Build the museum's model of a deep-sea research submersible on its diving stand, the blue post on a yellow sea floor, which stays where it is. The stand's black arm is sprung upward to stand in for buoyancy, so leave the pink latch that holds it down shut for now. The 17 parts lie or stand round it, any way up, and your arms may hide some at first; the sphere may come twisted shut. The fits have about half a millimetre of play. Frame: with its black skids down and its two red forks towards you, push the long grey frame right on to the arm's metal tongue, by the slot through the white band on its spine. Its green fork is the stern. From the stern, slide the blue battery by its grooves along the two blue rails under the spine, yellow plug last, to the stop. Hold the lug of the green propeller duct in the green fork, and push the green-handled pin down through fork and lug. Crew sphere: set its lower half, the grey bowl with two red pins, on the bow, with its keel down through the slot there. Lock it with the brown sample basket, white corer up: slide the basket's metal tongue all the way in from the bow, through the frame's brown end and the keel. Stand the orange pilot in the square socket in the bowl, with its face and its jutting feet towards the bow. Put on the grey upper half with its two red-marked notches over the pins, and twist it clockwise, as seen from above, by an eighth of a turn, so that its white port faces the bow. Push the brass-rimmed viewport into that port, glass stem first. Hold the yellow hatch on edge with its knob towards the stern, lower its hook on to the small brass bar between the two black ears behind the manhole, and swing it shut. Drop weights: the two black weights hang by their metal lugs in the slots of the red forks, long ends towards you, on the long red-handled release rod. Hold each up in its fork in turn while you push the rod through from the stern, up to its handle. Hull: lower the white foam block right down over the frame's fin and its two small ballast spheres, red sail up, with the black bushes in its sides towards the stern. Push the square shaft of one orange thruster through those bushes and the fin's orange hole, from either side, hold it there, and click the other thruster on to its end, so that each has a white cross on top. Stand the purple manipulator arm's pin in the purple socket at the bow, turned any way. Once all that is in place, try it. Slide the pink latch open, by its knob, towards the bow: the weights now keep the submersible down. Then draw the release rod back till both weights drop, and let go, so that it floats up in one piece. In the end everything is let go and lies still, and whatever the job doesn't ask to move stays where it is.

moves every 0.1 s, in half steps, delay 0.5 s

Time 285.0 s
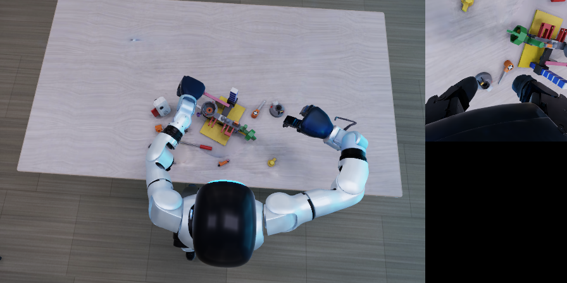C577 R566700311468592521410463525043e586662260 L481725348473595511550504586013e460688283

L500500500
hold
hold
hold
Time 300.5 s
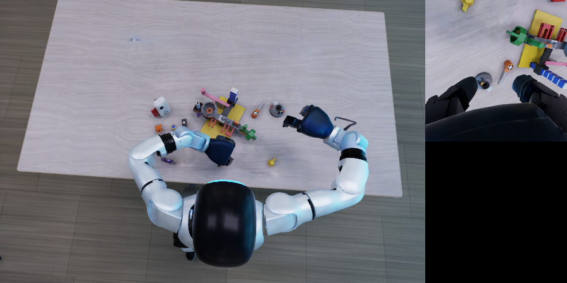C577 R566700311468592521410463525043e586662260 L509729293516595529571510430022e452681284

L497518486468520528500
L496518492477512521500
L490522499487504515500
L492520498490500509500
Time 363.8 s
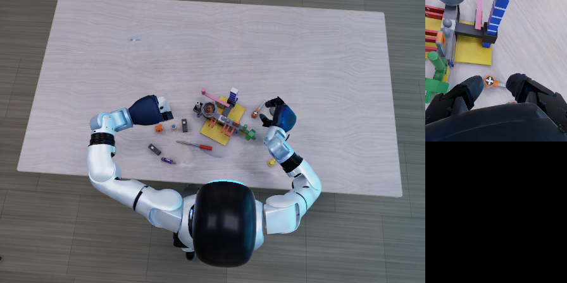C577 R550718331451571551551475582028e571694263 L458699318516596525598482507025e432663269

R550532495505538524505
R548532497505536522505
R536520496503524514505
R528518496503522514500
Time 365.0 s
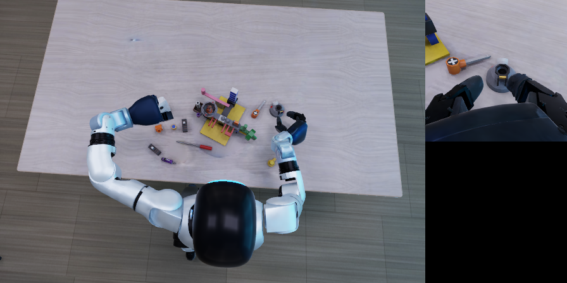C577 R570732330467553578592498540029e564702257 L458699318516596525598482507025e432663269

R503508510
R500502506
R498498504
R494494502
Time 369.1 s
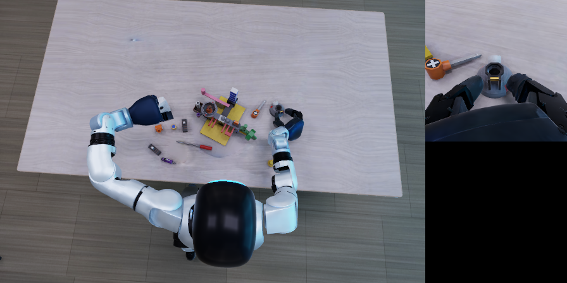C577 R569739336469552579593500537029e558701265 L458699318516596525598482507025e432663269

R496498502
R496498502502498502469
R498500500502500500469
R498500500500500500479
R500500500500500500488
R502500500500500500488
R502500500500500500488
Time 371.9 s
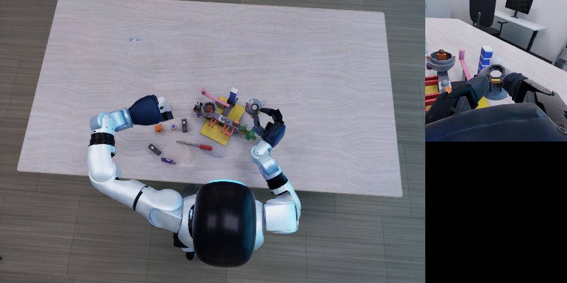C577 R537706325442514580576474559016e560706249 L458699318516596525598482507025e432663269

R432446466530480498490
R461466478518488501490
R481484489508496502490
R498494496
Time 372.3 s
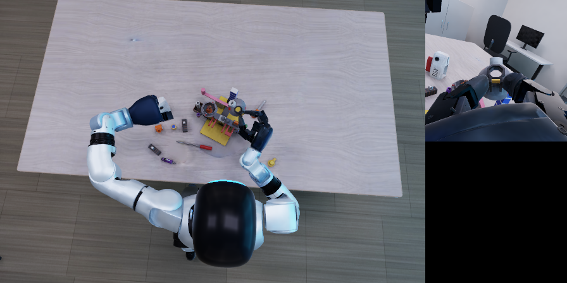C577 R522694318431497572566459562016e558706249 L458699318516596525598482507025e432663269

R500496498
R502496498
hold
hold
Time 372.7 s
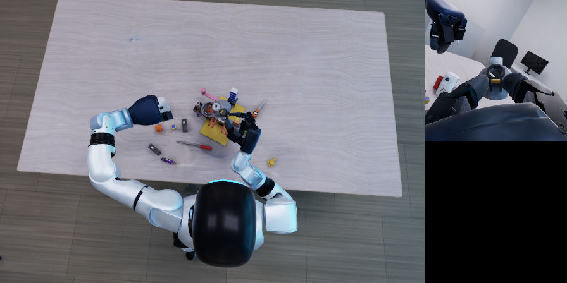C577 R513688315424490564559449562016e555707250 L458699318516596525598482507025e432663269

hold
hold
hold
hold
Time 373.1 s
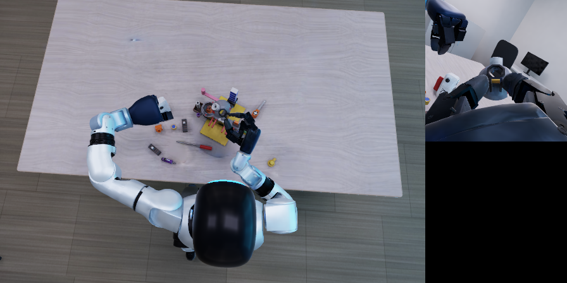C577 R513687315424490564560449562016e555707250 L458699318516596525598482507025e432663269

hold
hold
hold
hold
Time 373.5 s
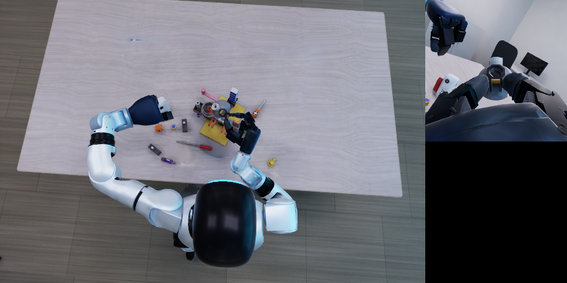C577 R513687315424489564560449562016e555707250 L458699318516596525598482507025e431663269

hold
L520492499497490488509
L540486498493482476509
L558474499492476464515
L562468502492474460513
L562468502490474461518
L564468502490474461515
L562470500490474463519
L560472501490474463516
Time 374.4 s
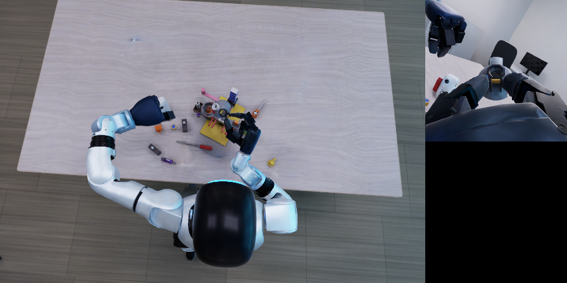C577 R513687314425489565560450562016e555707250 L462699317523595523595474516030e430663267

L560472501490474463520
L560472499490474463516
L560472499490472463519
L560474499490474463516
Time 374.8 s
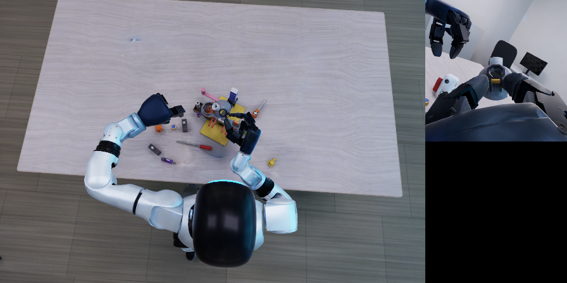C577 R513687314425489565560450562016e555707250 L472694317540589521583455533041e429663264

L560476497490474463519
L558476497490474465516
L556476497490474467512
L556476497490474467509
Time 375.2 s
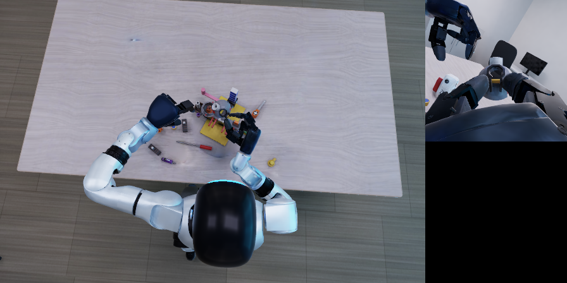C577 R513687314425489565560450562016e555707250 L482690317554581524565442549055e429664263

L536482498495482478507
L530484496497484480506
L528484498497486480505
L534482498497486478505
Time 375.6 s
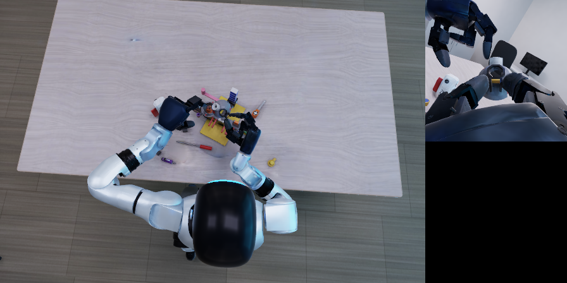C577 R513687314425489565560450562016e555707250 L492686317567569528542434562068e430669264

L522486499499490488505
L518492501502494494505
L516496501504498496505
L520498501502500496505
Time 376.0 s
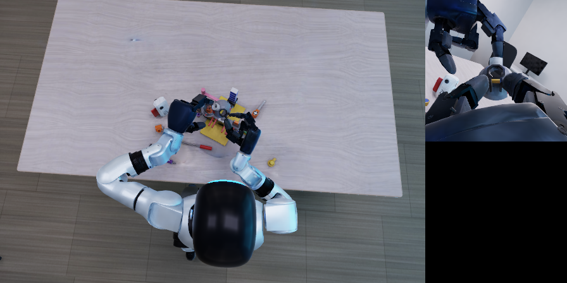C577 R513687314425489565560450562016e555707250 L498684317573560532524433570070e433675268

L516502503502498498500
L518498503504498498500
L518500503504498496500
L514498503
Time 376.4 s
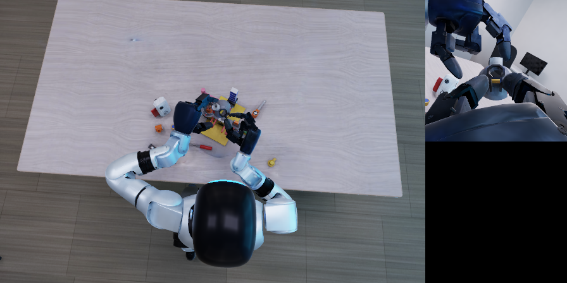C577 R513687314425489565560450562016e555707250 L502683317575556535517433572070e436679271

L508496502
L504492500506500500500
L504492498
L504492498
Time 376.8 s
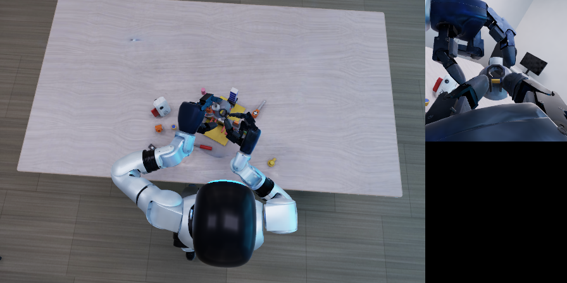C577 R513687314425489565560450562016e555707250 L504684318576555535514434574071e439681273

L504490498506500500500
L504490498506500500500
L506490498506502500500
L506490496506502498500
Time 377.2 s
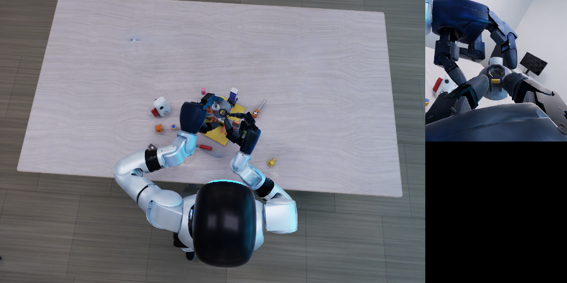C577 R513687314425489565560450562016e555707250 L505685319576555535514434574071e440682273

L506490496506502498500
L506490496506502498500
L506490496506502500500
L506492496506502500500
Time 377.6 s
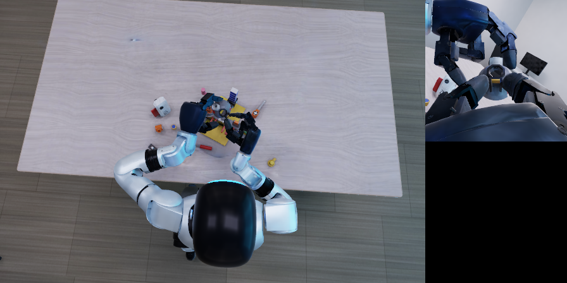C577 R513687314425489565560450562016e555707250 L505685319575555536513434574071e440682273

L506492496506502500500
L506490496506504498500
L506490496506504498500
L506490496506502498500
L504494498
L502494498
L504492498
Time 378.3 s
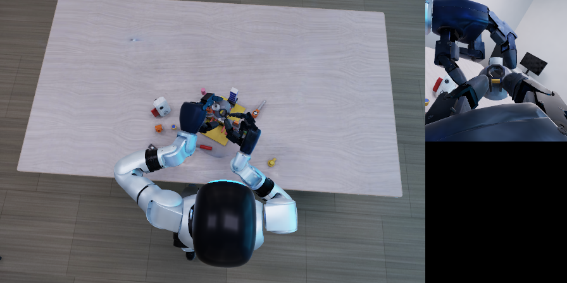C577 R513687314425489565560450562016e555707250 L505685319575555536513434574071e440682273

L504492498
L504492498
L504492498
L504492498
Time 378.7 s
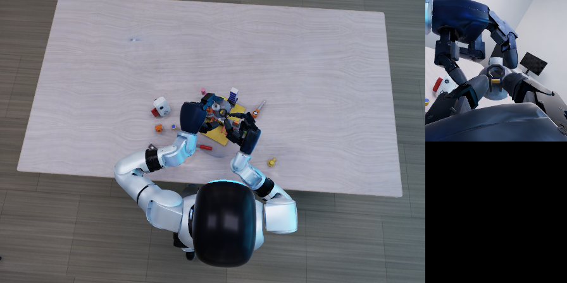C577 R513687314425489565560450562016e555707250 L505685319576555536513434574071e440683273

L504494498
L502496496
L502496498
L510500499500504502500
L516504503
L520506505
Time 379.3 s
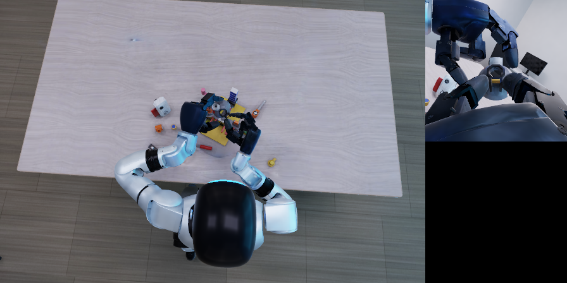C577 R513687314425489565560450562016e555707250 L505684319576554537513432573071e440683273

L516510507
L512512507
L510512507
L510510505
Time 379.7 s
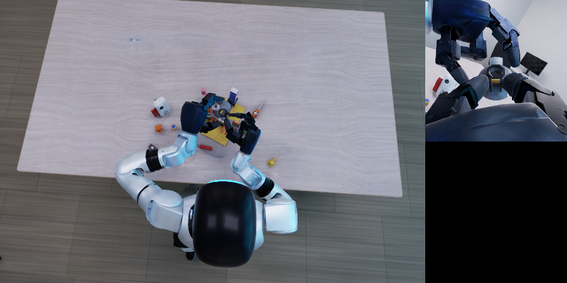C577 R513687314425489565560450562016e555707250 L507684318577553536514432572071e441683274

L510506505
L506502504
L504500502
hold
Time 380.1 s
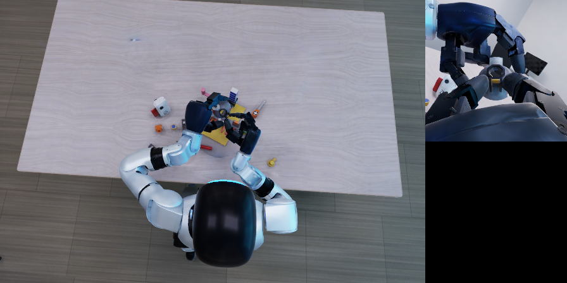C577 R513687314425489565560450562016e555707250 L509686319576554535515433572071e443684276

hold
hold
hold
L500498502
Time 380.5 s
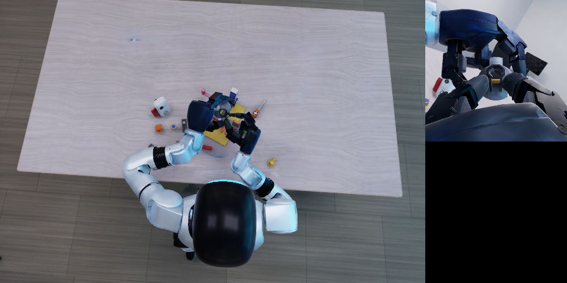C577 R513687314425489565560450562016e555707250 L510687320576555535515433573071e445685276

L500500504502500500500
L500500502502500500460
L500500502502500500460
L500498500502500500460
L502498500500500500460
L502498500500500500460
L500500500500500500460
hold
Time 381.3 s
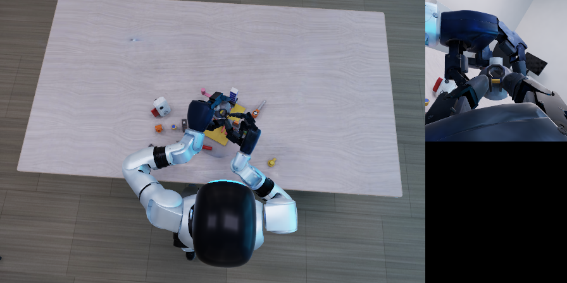C577 R513687314425489565560450562016e555707250 L510687321576554536515432572057e445685276

hold
hold
hold
R498502500500500500515
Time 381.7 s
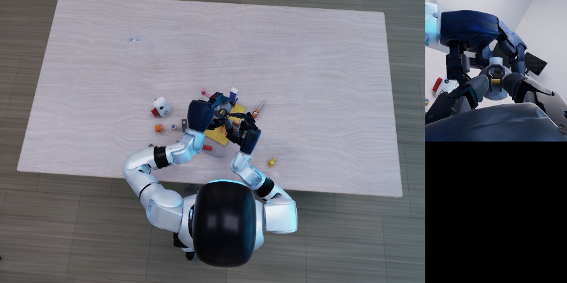C577 R514687315425489565560450562016e555707250 L511687321576554536515432572057e445685276

R498500500500500500515
R508502492500500500512
R515504485500498500508
R513502487502498500506
R511500489502498500505
R511500489502500502505e503502480
R515502489500500500505e505500476
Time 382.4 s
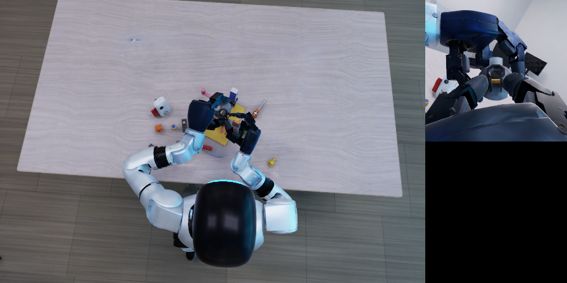C577 R514687314425489565561450562019e555707249 L511686320576554536515432571057e445685276

R515498489502502500505
R513496489502500500505
R513500489502500500505
R510500493502500498505
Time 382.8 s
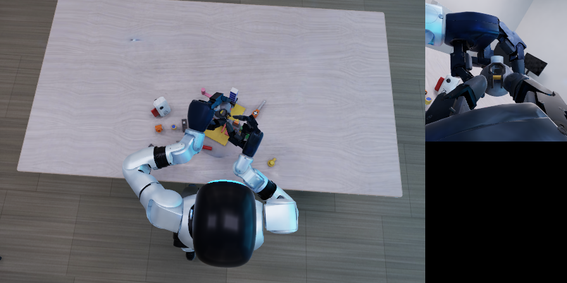C577 R516688312424489565561450562020e557707247 L511687320576554536515432571057e445685276

R504498496
R502498498
hold
hold
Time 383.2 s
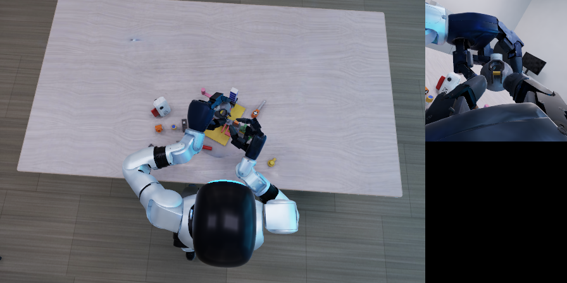C577 R518688310425488565561451562020e558707244 L511687321576554536515432572057e445685276

hold
hold
hold
hold
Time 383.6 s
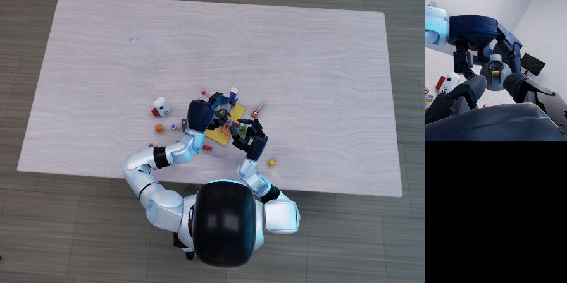C577 R519687310425487565561450561020e559707243 L511687321576554536515432572057e445685276

R514504495498498500500 L496498506492490492490
R527506488 L491498515483478485490
R552510493494488502500 L487502519475470479490
R566512500490480503500 L485508521473470478490
R581512507490482507500 L483512521475472481490
R583512509490488509500 L487516519477474481490
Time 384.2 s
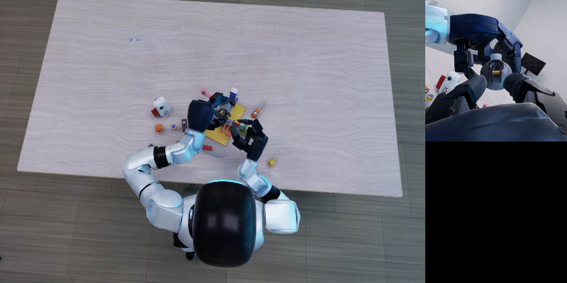C577 R519688309425489565560449562020e561706242 L510686321576554537513432572057e446686276

R573510510492492508500 L487516517481478487490
R575510512494498508500 L491520515481480487490
R581512511496502508500 L489522515479478487490
R577512512498506506500 L495524512481482487490
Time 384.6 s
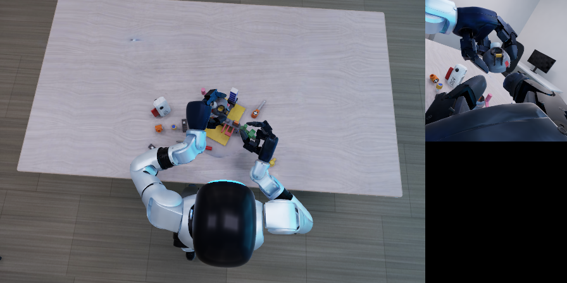C577 R530692308419495558553453570021e569701237 L508687324575549543491442581057e450691276

R581510511504508504500 L493526512481480487490
R585510511508512504500 L493528512479480485490
R581512509508514502500 L495526510481482485490
R583512507514516499500 L493528512481482487490
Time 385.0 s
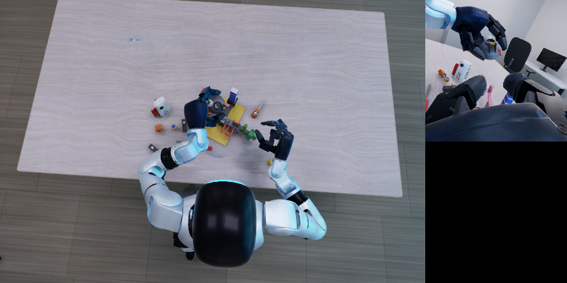C577 R542695309417495555552459575021e575696234 L506689327573548549475452584057e455695275

R587514507518518497500 L495530512479482485490
R581512507520518497500 L499530510481484485490
R554502505514514497500 L497536510479480485490
R530498502506508500500 L497542512477478481490
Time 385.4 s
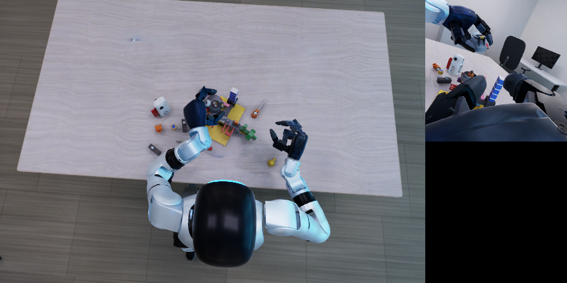C577 R554698311419493559556458571021e576695233 L503693330570547554459464584057e460698273

R516494501 L497552516473474478490
R512494501 L499554516475476479490
R512492501 L503540510483484487490
R512492501 L506534506487490489490
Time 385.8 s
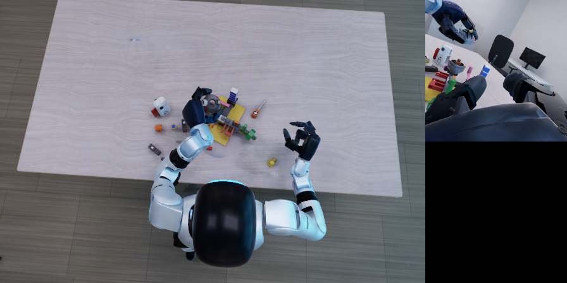C577 R565701311424489564560451563021e574696234 L500698333566547559446476580057e465701272

R512492501 L508530504489492491490
R512494501 L508528504489492491490
R512494501 L512524501492496492490
R510496501 L512514499496500496490
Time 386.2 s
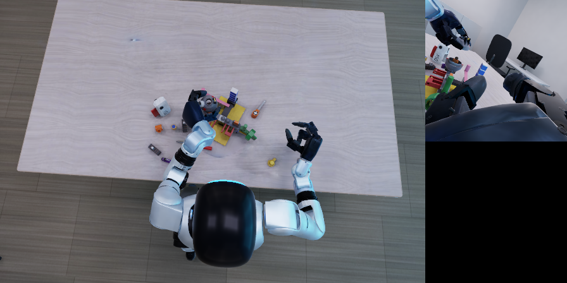C577 R565701311424489564560451563021e574697234 L498706336562548563431494572057e471702270

R508496502 L516512497e514504491
R508496502 L518512497e514506491
R508496502 L518516497500506498490
R508496502 L518514497502506498490
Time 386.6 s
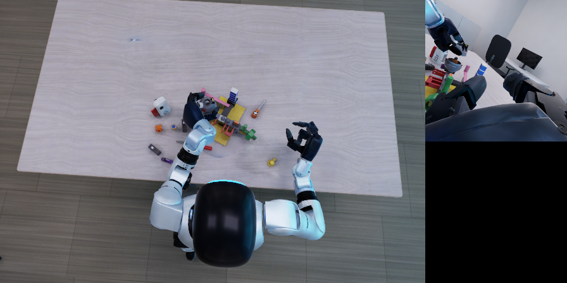C577 R565701311424489564560451563021e574696235 L496711337559549565425502566057e473703269

R508496502 L520512495502506498490
R506498502 L522506495502508500490
R504500502 L524500495502510500490
R502500500 L524498495500510500490
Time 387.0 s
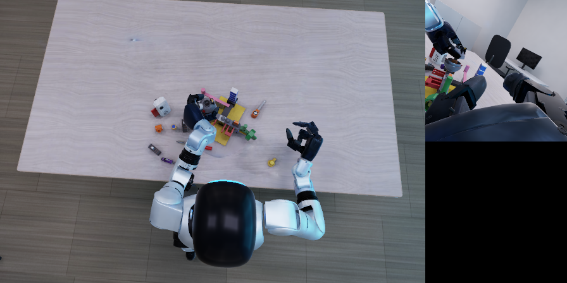C577 R566701311424489564560451563021e574696235 L496714337558549565424503565057e475703268

L522498495500508500490
L522498495500508500490
L522498495502508498490
L524498495502508498490
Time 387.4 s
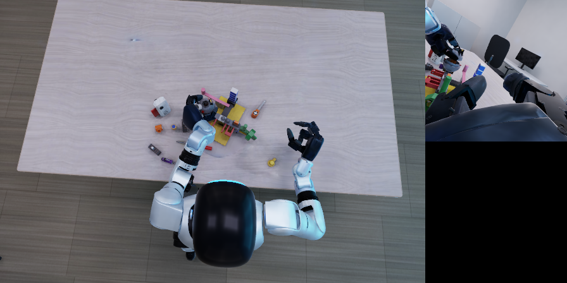C577 R566701311425489565561451562021e574696235 L495715337558548566424504565057e474704268

L522496495502508500490
L522498495500508500490
L522498495500508500490
L522496495500508500490
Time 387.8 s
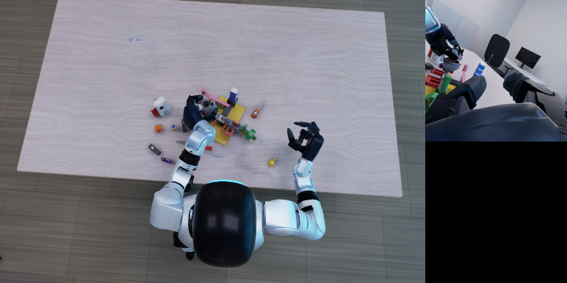C577 R566701311425489565561451562021e574696235 L495715337558549565424504565057e474704268

L524496495502508500490
L524496497502508500490
L522496497502508498490
L522496497502508500490
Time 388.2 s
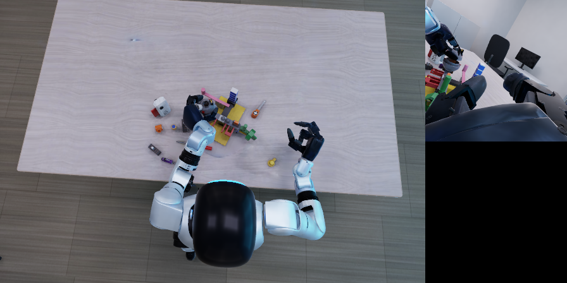C577 R566700311425488565561451562021e574696235 L495716337558549565424504565057e474704268

L524494495502508498490
L524496495502508498490
L522496495502508498490
L524496495502508500490
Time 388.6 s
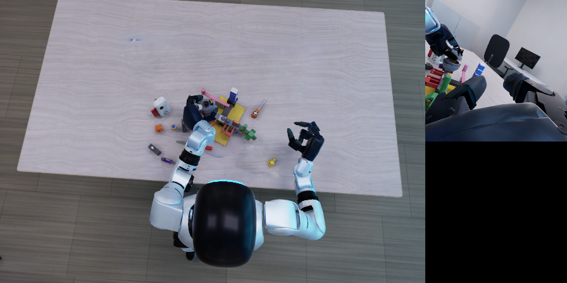C577 R567700311425488565561451562021e574696235 L495716337558549565424504565057e474704268

L524496495500508500490
L522496495500508500490
L522496495502508500490
L524494497502508498490
L524494497502508498490
L522496497502508498490
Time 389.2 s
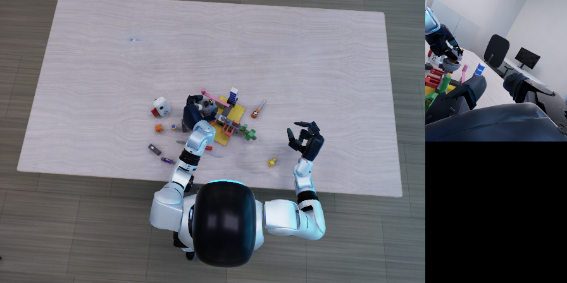C577 R566700311425488565561451562021e574696235 L495716337558549566424504565057e474704268

L524496495502508500490
L530498494500512500490
L534500494498514502490
L534500494498512502490
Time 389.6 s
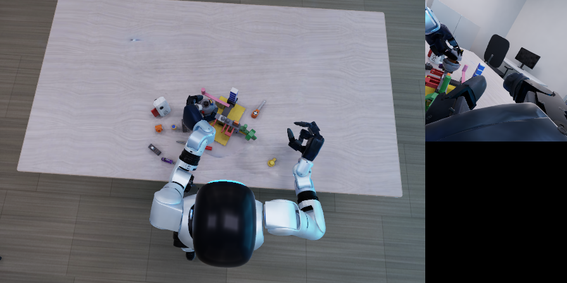C577 R567700311425488565561451562021e574696235 L495716337558549565424504565057e474704268

L536500492498512502490
L536502492498514502490
L534500494498514502490
L530498494500512502490
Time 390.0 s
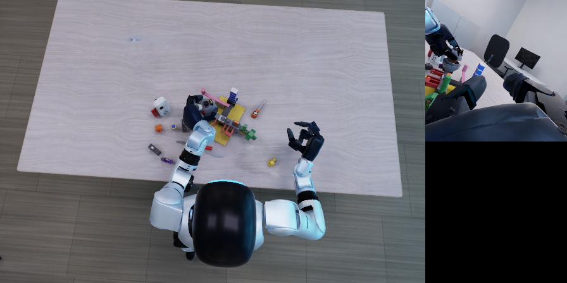C577 R566700311425488565561451562021e574696235 L496716337558549565424504565057e474704268

L526498495500510500490
L524500495502508500490
L524500495502508500490
L524498495502508500490
